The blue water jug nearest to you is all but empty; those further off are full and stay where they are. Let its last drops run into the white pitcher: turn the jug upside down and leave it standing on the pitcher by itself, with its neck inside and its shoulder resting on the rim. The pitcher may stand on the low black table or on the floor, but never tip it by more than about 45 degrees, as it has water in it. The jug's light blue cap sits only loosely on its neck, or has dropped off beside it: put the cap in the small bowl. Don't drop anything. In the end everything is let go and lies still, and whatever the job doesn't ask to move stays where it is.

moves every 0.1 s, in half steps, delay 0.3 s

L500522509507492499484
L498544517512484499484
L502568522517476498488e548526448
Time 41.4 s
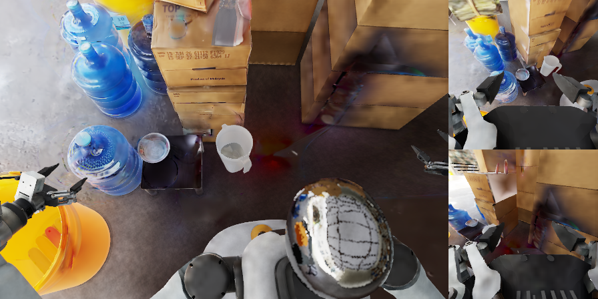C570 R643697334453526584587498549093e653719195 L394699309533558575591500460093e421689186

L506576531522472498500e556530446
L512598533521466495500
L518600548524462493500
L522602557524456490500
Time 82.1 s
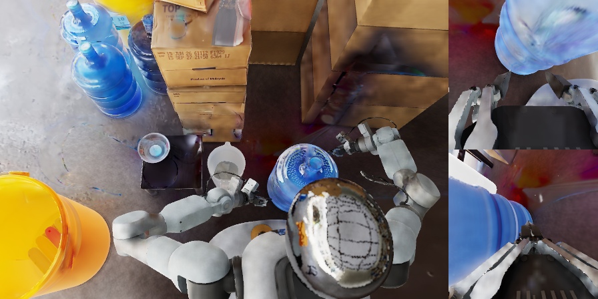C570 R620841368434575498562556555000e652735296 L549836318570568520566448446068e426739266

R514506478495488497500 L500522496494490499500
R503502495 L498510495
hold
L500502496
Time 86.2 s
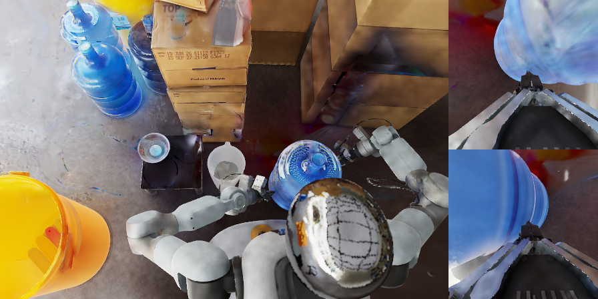C570 R617834351439577481555558560000e662725292 L559835323567571524573443462000e434747268

R446484487495494513500e493502510 L543450518507502488500
R445484489497494514500 L543450518507502488500
R446484487497496514500 L543450518507502488500
R446486487495496513500 L543452518507502488500
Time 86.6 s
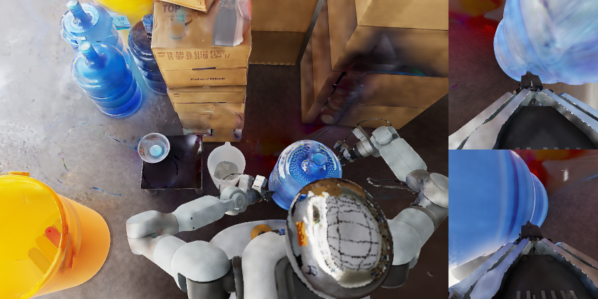C570 R617835351440577481555558560000e662725292 L559835323567571523573443462000e434747268

R446486487496496512500 L543452518507500488500
R446486487496494512500 L543452518507500488500
R446486487497494514500 L541452517507500488500
R446486487497494514500 L541452517507502488500
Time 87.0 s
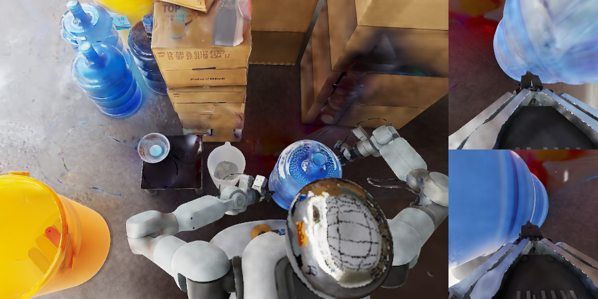C570 R617834351439577481555558560000e662724292 L559835323567571523573443462000e434747268

R446486487496496512500 L541452517507502488500
R444486486496496512500 L541452517506500489500
R444486486497494514500 L541452517506500489500
R447486485497494514500 L541452517507502488500
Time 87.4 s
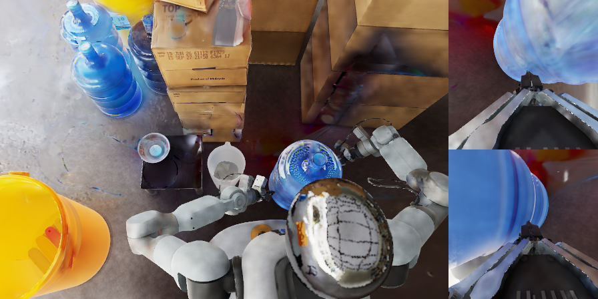C570 R617834351439577481555558560000e662724292 L559835323567570523573443462000e434747268

R447486485495496513500 L543452516507502488500
R446486487496496512500 L543452518507502488500
R446486487496496512500 L541452517507502488500
R446486487495496513500 L541452517507502488500
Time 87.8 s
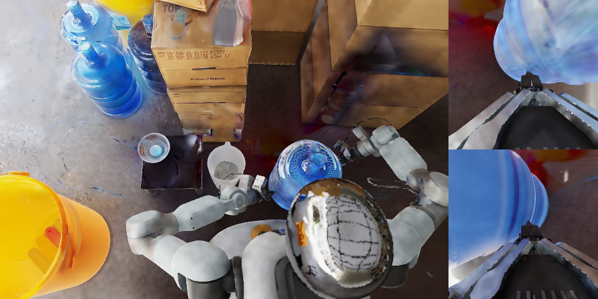C570 R617834351439577481554558561000e662724292 L559835323567571524573443462000e434747268

R447486485495494513500 L541452517507500488500
R444486486497494514500 L541454517506500489500
R443486488498494512500 L540454519506500489500
R446486487496496512500 L541452517507502488500
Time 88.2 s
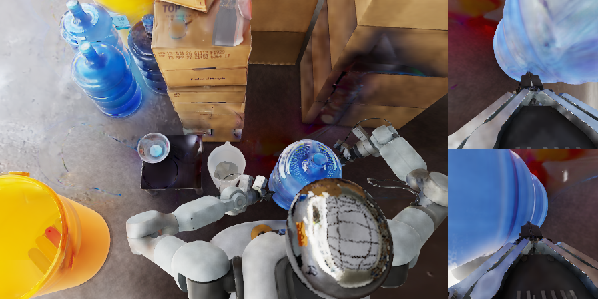C570 R617834351440577481555558560000e662724292 L559835323567570524573443462000e434747268

R446486487496496512500 L541452517507502488500
R446486487497496514500 L541452517507502488500
R444486486497494514500 L541454517506502489500
R444486486495494513500 L541454517506502489500
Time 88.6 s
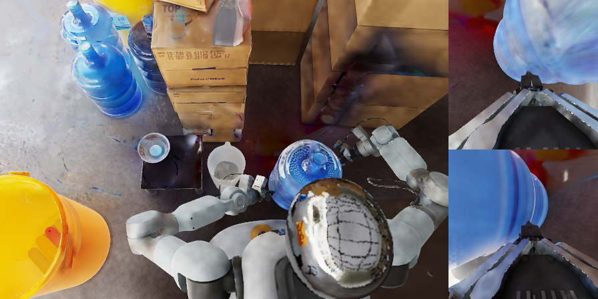C570 R617834351440577481555558560000e662724292 L559835323567571524573443462000e434747268

R446486487495496513500 L541452517507500488500
R446486487496496512500 L543454518507500488500
R446486487496496512500 L541454517507500488500
R446486487497494514500 L541454517507500488500
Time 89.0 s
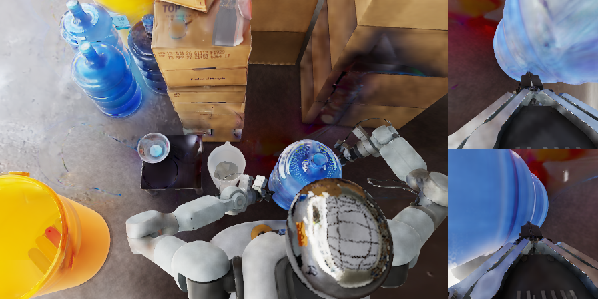C570 R617834351439577481555558560000e662724292 L559835323567571523573444462000e433747268

R446486487497494514500 L541454517507500488500
R446486487495496513500 L541452517506502489500
R444486486496496512500 L541454517506502489500
R446486487496496512500 L541454517507502488500
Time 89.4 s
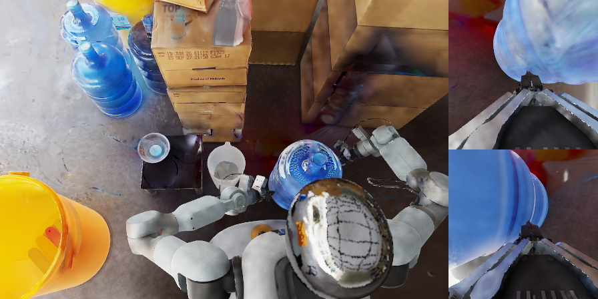C570 R617834351439577481555558560000e662724292 L559835323567570524573443462000e434747268

R446486487497494514500 L541454517507500488500
R446486487497494514500 L541454517507500488500
R446486487495496513500 L541454517506500489500
R444486486496496512500 L542454515506502489500
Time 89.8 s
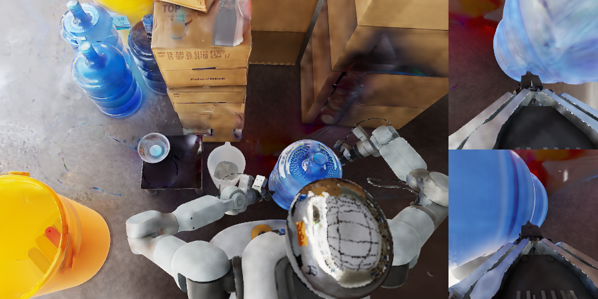C570 R617834351439577481555558560000e662724292 L559835323567570524573444462000e433747268

R444486486496496512500 L542454515507502488500
R446486487498494512500 L543452516507502488500
R446486487497494514500 L543452518507500488500
R446486487495496513500 L541454517507500488500
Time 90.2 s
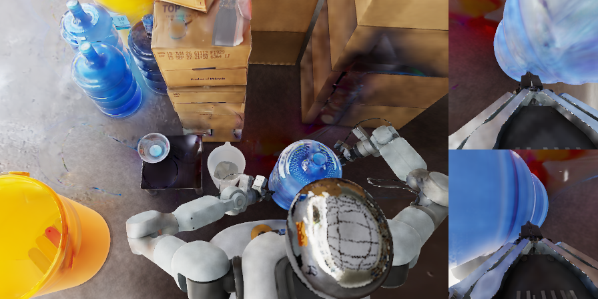C570 R617834351440577481555558560000e662724292 L559835323567571524573444462000e434747268

R446486487495496513500 L541454517507500488500
R444486486495496513500 L542454515504502488500
R444486486497494514500 L542454515504502488500
R444486486498494512500 L541454517507502488500
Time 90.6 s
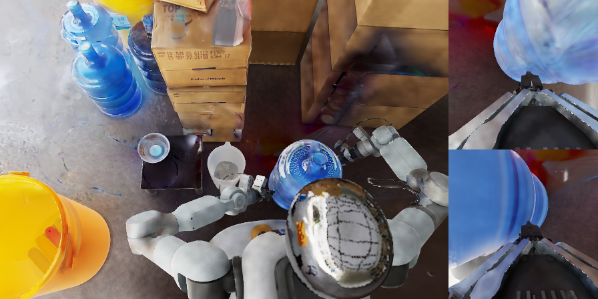C570 R617834351440577481555558560000e662724292 L559835323567570524573444462000e434747268

R446486487496496512500 L541454517507500488500
R446486487495496513500 L541454517507500488500
R444486486495494513500 L541454517507500488500
R444486486495494513500 L540454519506500489500
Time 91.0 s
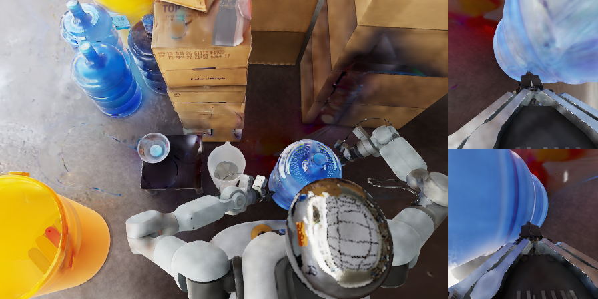C570 R617834351440577481555558560000e662724292 L559835323567570523573443462000e434747268

R444486486498494512500 L541454517506500489500
R444488486498496512500 L541454517507502488500
R446486487496496512500 L543452516507502488500
R446484487495496513500 L542452515507502488500
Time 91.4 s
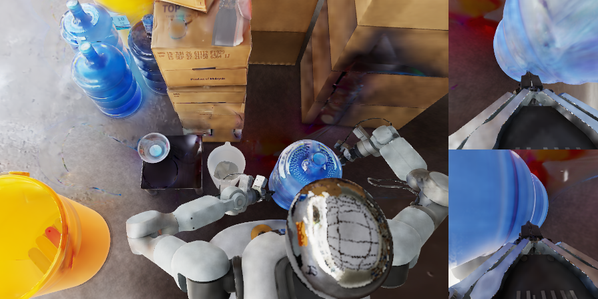C570 R617834351439577481555558560000e662724292 L559835323567571524573443462000e434747268

R444484486497494514500 L541454517506500489500
R444484486497494514500 L541454517506500489500
R446484487495494513500 L542452515507502488500
R446484487495496513500 L543452516507502488500
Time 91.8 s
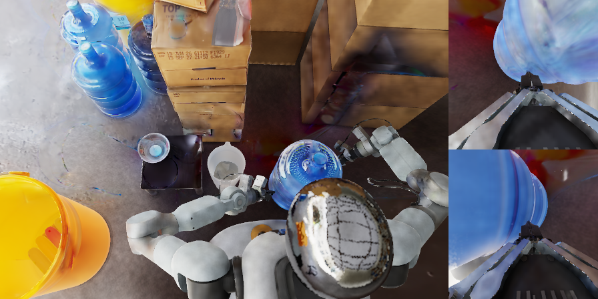C570 R617835351440577481555558560000e662724292 L559835323567571524573444462000e434747268

R445486489496496512500 L543452516507502488500
R445488489498496512500 L541452517507500488500
R445486489497494514500 L541454517507500488500
R446486487497494514500 L542454515506502489500
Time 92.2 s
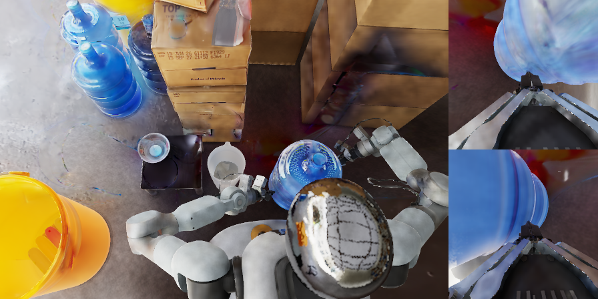C570 R617834351440577481555558560000e662724292 L559835323567571524573444462000e434747268

R446486487496496512500 L542452515506502489500
R445488489496496512500 L542452515507502488500
R446486487498494512500 L542454515505500487500
R446486487497494514500 L542452515505500487500
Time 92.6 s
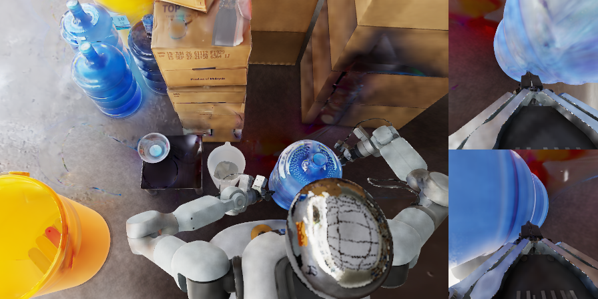C570 R617834351439577481555558560000e662724292 L559835323567571524573444462000e434747268

R446486487495494513500 L542452515507502488500
R446486487496496512500 L543452518507502488500
R445486489496496512500 L541454517507500488500
R444486486497494514500 L541454517506500489500
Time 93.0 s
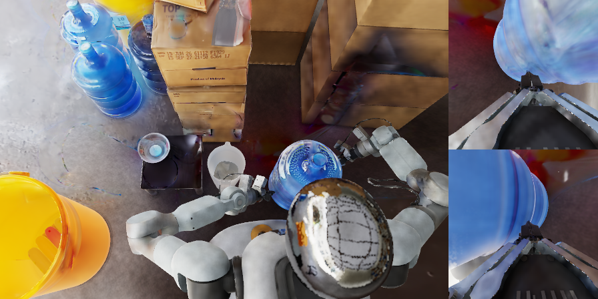C570 R617834351439577481555558560000e662724292 L559835323567571524573443462000e434747268

R444484486497494514500 L541454517506500489500
R446486487495496513500 L543452518507502488500
R446486487496496512500 L543452518507502488500
R446486487496496512500 L543452518507502488500
